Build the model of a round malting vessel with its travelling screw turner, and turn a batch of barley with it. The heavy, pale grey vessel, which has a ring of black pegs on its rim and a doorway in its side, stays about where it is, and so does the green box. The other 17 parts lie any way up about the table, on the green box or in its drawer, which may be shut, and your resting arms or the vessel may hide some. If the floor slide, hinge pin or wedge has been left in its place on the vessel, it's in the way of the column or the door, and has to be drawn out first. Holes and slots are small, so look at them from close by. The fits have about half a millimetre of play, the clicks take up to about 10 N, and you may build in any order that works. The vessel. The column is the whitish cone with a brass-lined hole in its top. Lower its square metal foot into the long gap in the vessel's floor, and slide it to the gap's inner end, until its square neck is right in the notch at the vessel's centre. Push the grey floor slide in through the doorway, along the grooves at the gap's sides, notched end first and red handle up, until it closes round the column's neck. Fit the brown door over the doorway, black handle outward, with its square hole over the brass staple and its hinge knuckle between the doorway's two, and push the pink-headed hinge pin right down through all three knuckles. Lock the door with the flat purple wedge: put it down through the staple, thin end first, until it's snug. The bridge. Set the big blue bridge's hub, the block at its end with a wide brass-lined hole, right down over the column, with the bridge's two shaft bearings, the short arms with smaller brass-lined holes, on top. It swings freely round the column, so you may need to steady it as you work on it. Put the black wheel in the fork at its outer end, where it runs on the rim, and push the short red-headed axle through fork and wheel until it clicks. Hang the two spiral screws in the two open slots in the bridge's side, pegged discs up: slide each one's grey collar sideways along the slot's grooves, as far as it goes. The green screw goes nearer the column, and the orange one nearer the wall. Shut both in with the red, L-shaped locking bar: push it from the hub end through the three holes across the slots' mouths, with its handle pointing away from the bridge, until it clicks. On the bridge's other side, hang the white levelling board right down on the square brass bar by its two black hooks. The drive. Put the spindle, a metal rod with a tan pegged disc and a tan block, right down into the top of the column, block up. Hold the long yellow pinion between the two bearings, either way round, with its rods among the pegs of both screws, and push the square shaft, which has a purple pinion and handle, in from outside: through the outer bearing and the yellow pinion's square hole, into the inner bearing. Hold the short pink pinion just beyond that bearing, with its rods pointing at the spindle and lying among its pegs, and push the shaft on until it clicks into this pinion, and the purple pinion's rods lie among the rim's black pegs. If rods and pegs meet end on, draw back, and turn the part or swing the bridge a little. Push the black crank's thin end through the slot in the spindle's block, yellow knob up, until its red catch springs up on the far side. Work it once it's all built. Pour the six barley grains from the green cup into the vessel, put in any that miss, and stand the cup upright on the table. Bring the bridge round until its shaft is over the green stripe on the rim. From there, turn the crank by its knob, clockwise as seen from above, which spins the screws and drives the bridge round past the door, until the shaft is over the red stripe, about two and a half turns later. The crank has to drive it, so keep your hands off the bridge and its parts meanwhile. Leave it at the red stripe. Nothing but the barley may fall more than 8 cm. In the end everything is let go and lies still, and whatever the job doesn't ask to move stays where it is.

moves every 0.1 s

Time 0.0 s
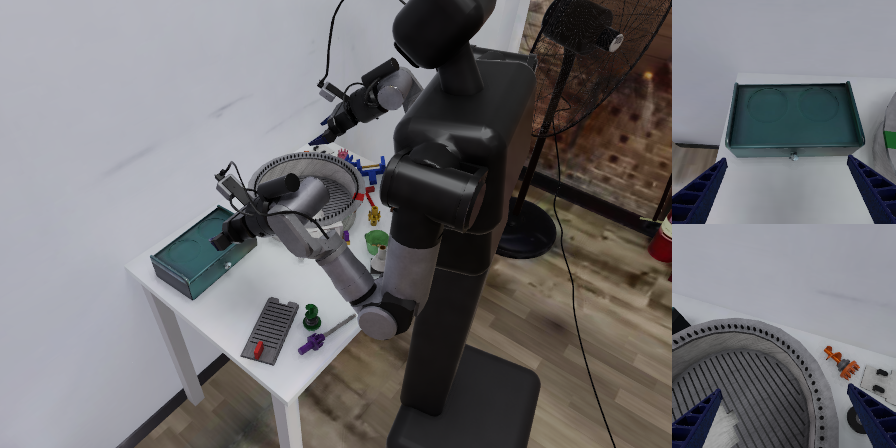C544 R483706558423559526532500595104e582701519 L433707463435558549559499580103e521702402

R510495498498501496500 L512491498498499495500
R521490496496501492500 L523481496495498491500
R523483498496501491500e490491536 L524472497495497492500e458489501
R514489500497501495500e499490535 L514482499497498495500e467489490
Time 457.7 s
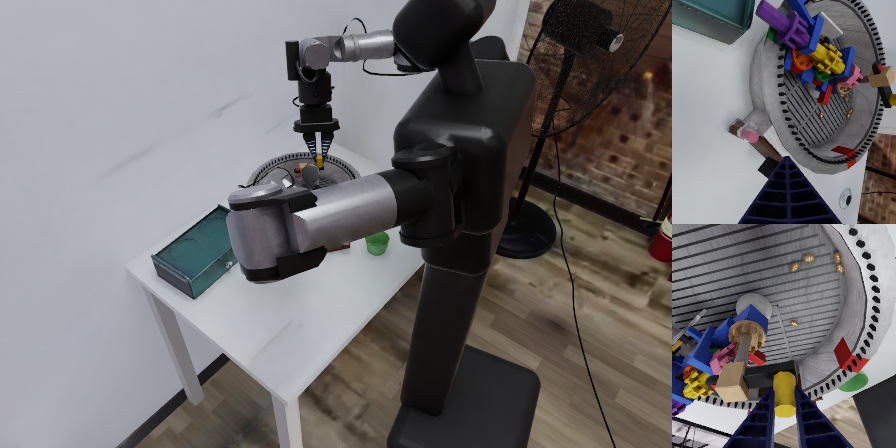C544 R487716536502597474600500508018e548644566 L473717482491576564534441574000e469629380

R500500503
hold
hold
hold
R502500497
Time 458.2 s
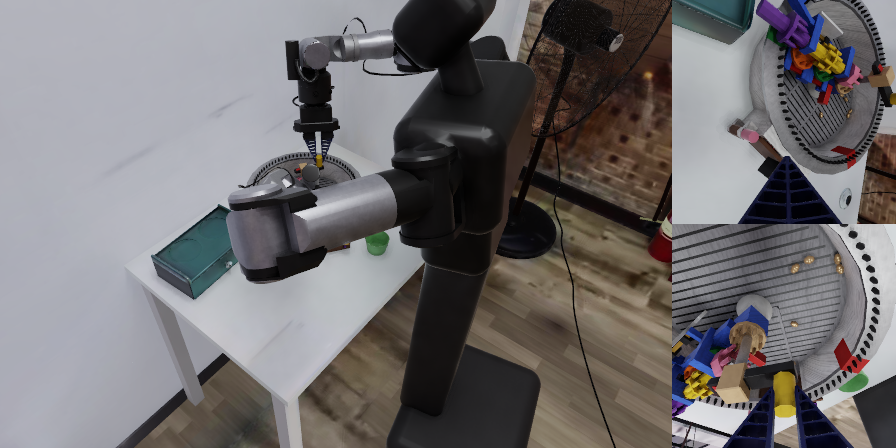C544 R487716536502597474600500508018e548644566 L473717482491576564534441574000e469629380

R503500493
R502500486
R501500482
R498500480
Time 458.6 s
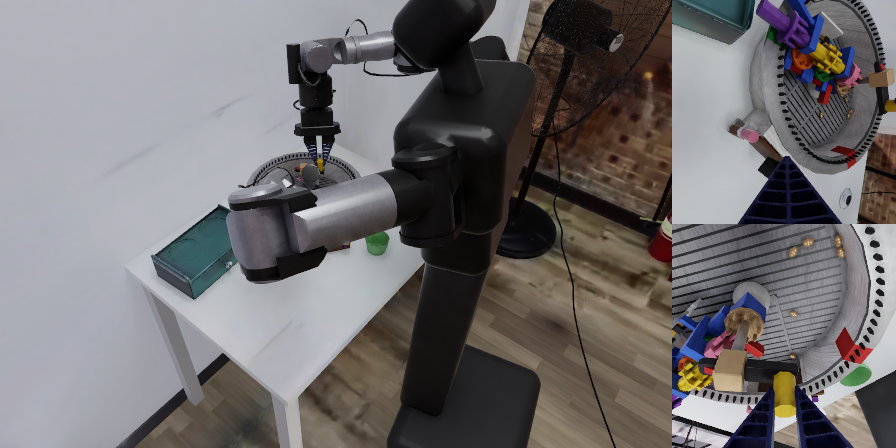C544 R487716531502597474600500507018e548645566 L473717482491576564534441574000e469629380

R495500480
R490500482
R487500483
R485500487
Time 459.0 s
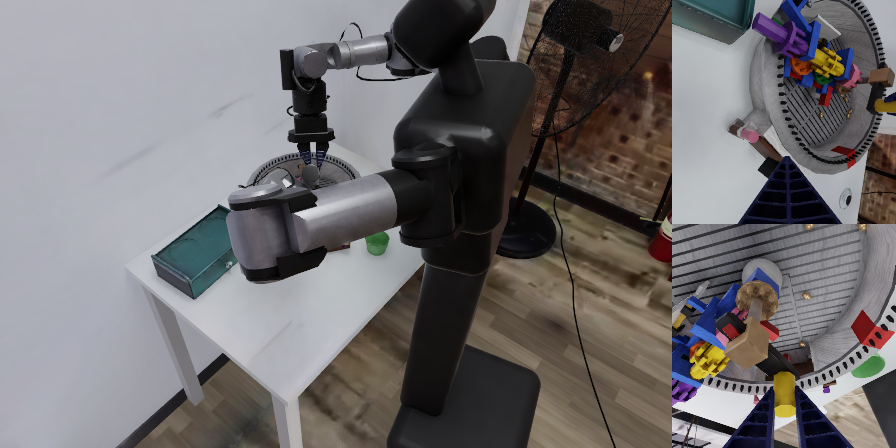C544 R483716524501597474600501508018e543646563 L473717482491576564534441574000e469629380

R483500489
R481500494
R481500497
R481500502
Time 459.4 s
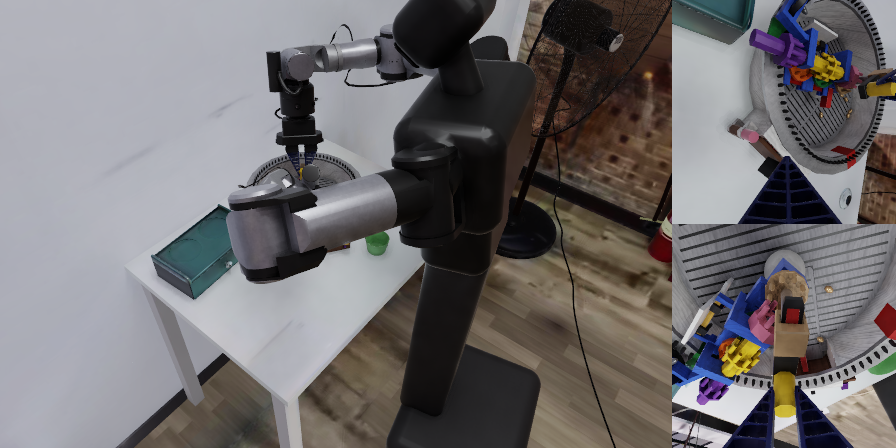C544 R476716521502597474600501508018e537646558 L473717482491576564534441574000e469629380

R480500505
R481500509
R483500512
R486500515
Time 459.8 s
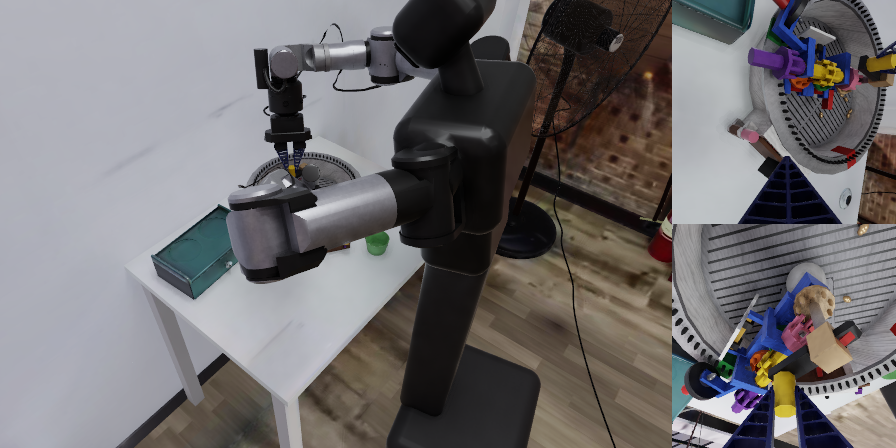C544 R468716526502597474600501509018e530644551 L473717482491576564534441574000e469629380

R489500517
R493500519
R495500520
R500500520
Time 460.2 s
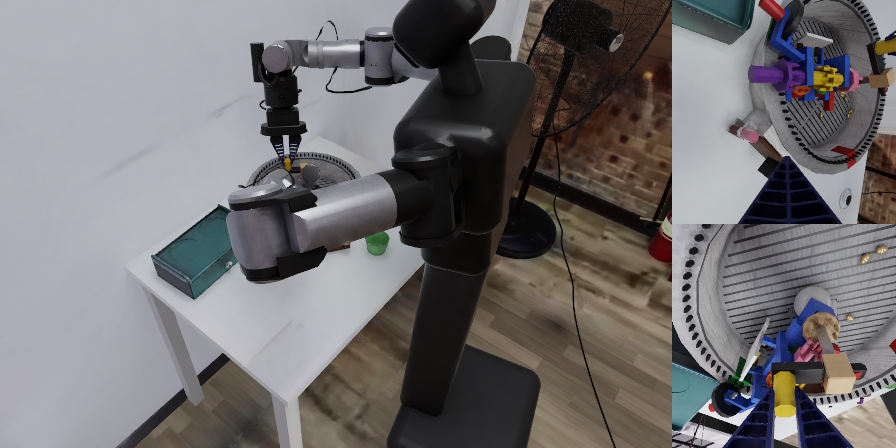C544 R465716533502597474600501509018e526643547 L473717482491576564534441574000e469629380

R503500519
R508500519
R511500519
R515500515
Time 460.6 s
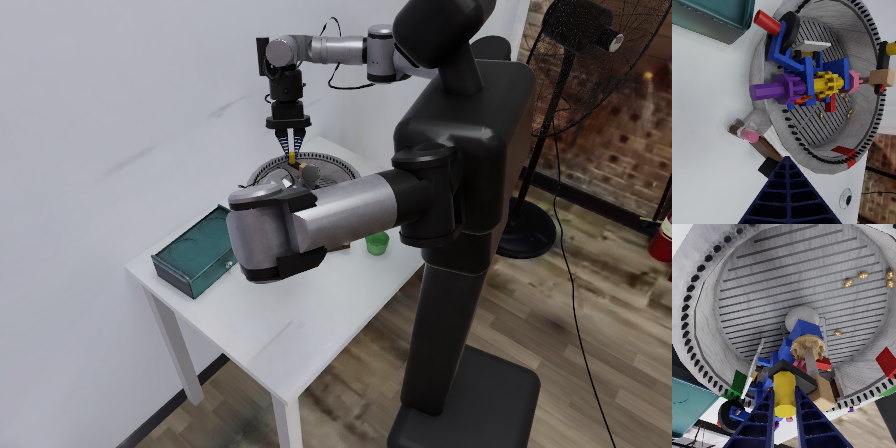C544 R469716541502597475600500508018e529642550 L473717482491576564534441574000e469629380

R516500511
R518500508
R519500505
R520500500
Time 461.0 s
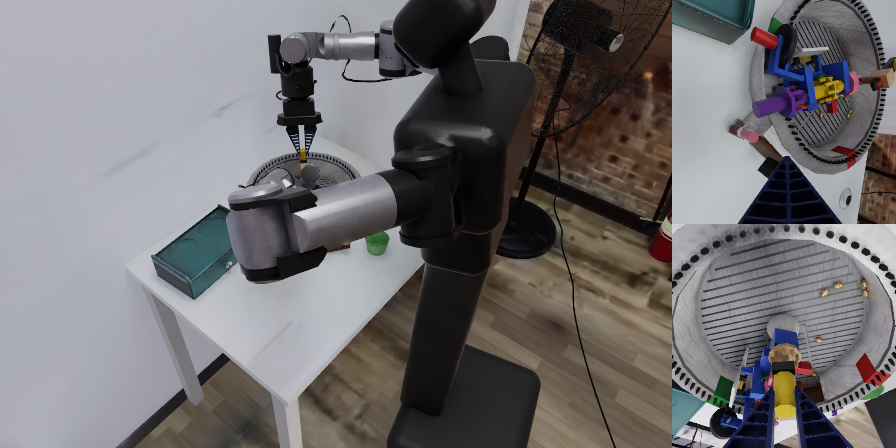C544 R476716544502597475600500507018e537643559 L473717482491576564534441574000e469629380

R520500497
R520500492
R519500489
R516500486
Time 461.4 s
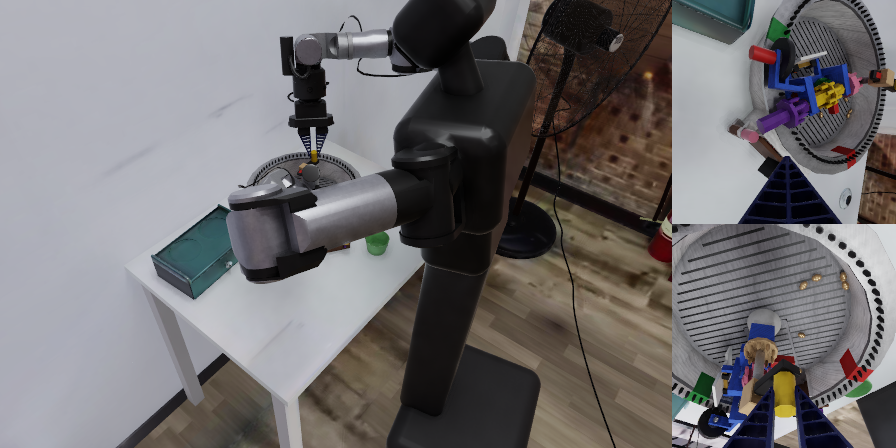C544 R484716541502597475600500507018e545644565 L473717482491576564534441574000e469629380

R514500484
R510500481
R508500480
R503500480
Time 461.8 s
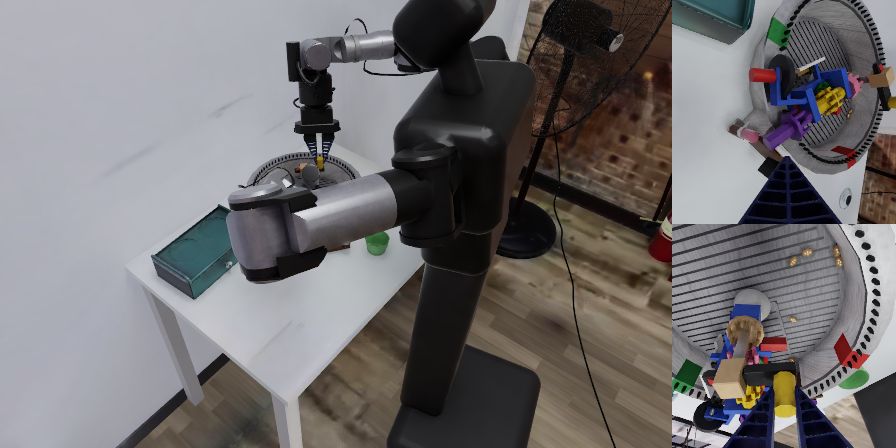C544 R488716534502597474600500507018e548645566 L473717482491576564534441574000e469629380

R500500481
R496500479
R493500480
R495500488
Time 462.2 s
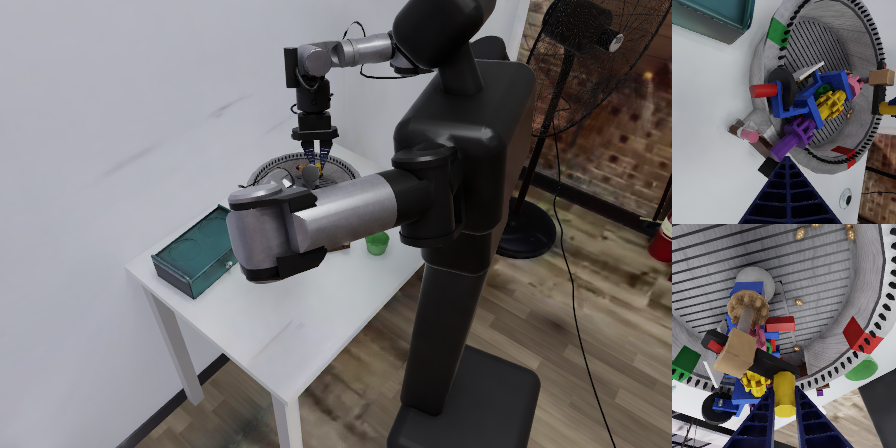C544 R486716526502597474600500508018e546645565 L473717482491576564534441574000e469629380

R493500492
R491500492
R491500491
R495500495
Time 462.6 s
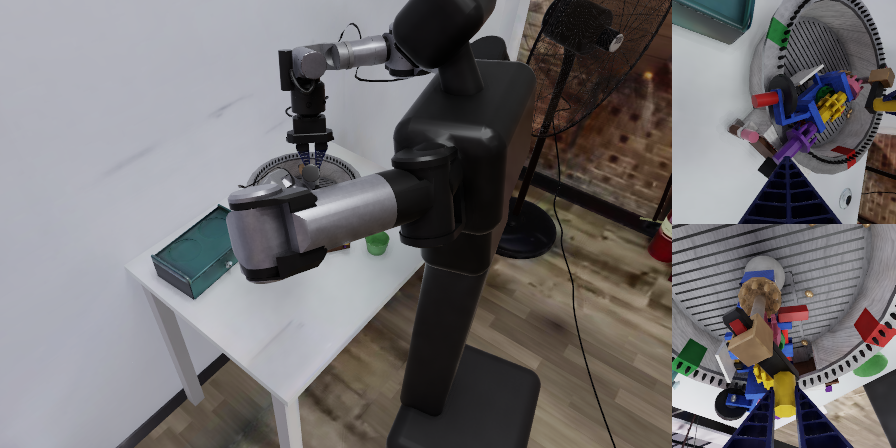C544 R483716523502597474600501508018e543646563 L473717482491576564534441574000e469629380

R495500497
R494500498
R494500498
R495500498
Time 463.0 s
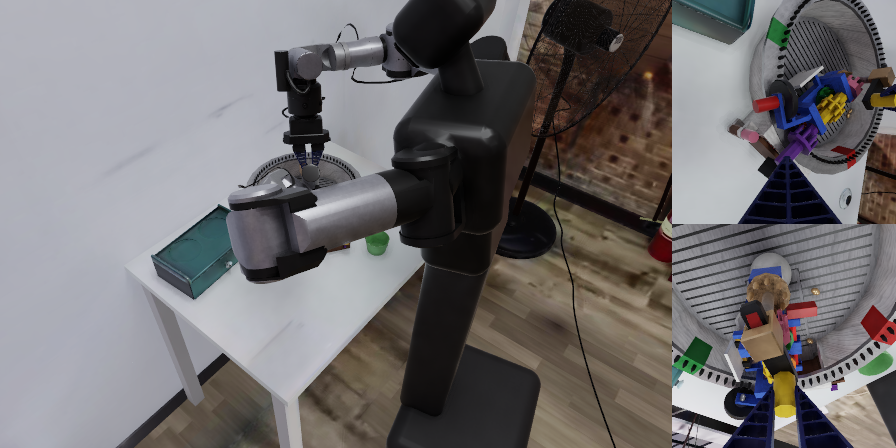C544 R480716522502597474600500508018e540646561 L473717482491576564534441574000e469629380

R495500498
R495500498
R496500498
R498500499
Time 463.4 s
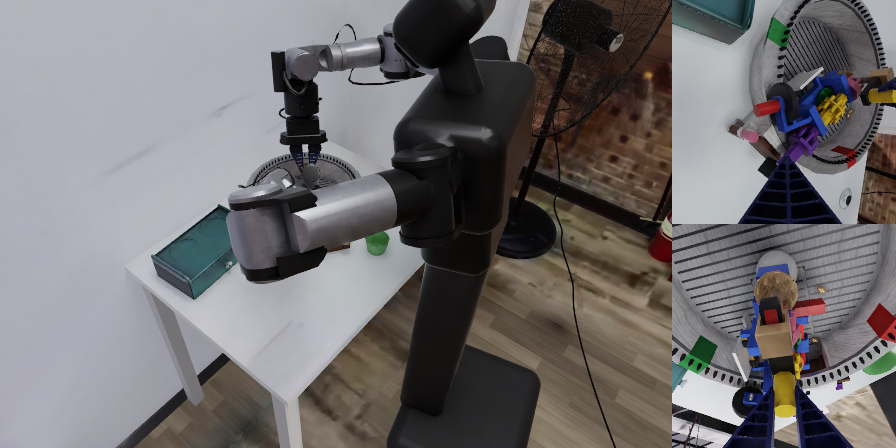C544 R478716522502597474600500508018e539646560 L473717482491576564534441574000e469629380

hold
hold
hold
R496500499
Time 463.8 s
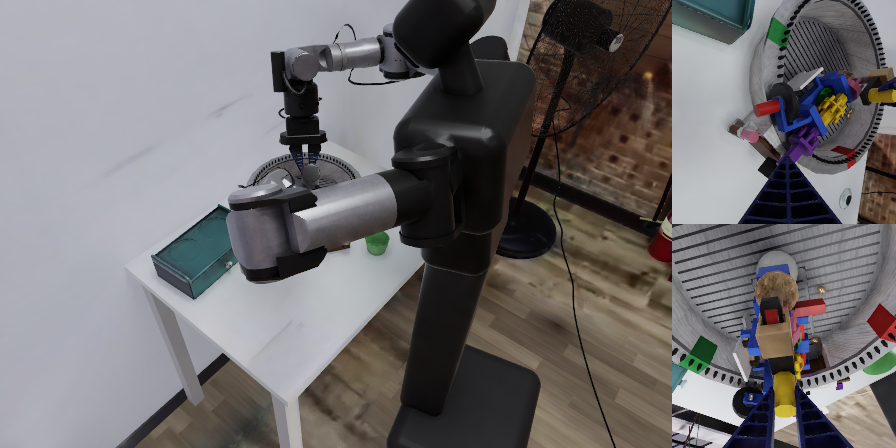C544 R478716522502597474600500508018e538646559 L473717482491576564534441574000e469629380

R492500498
R486500500
R482500503
R481500507
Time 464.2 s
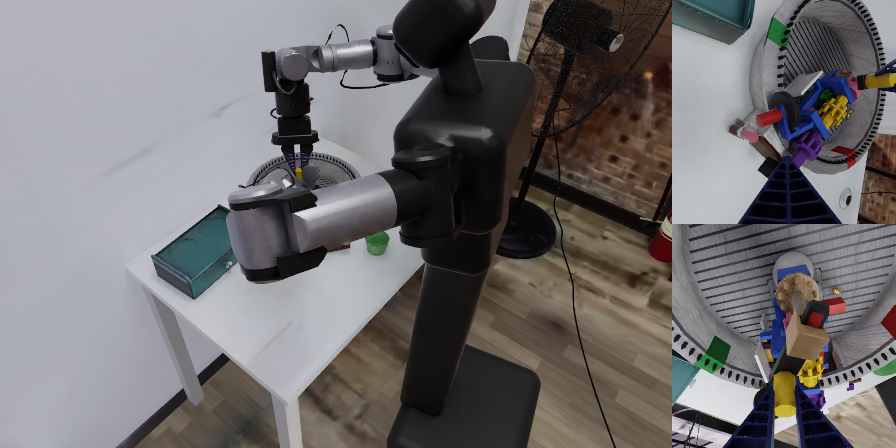C544 R472716522502597474600500509018e533645555 L473717482491576564534441574000e469629380

R482500510
R484500513
R486500515
R490500518
